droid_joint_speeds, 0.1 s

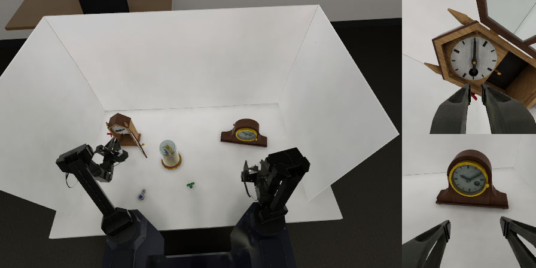R joints 12 8 91 13 -80 2, 252 -284 149, 95 -2 -33, -2 -100 0, 66. L joints 29 34 49 32 -84 54, 430 403 135, 100 -6 -2, -5 -52 -85, 12. Camera -163 -31 1092, 53 -1 -85, -6 -100 -2

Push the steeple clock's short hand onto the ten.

[0.00, 0.00, 0.00, 0.00, 0.00, 0.00, 0.00, -0.01, 0.00, 0.01, -0.01, 0.00, 0.01, 0.81]
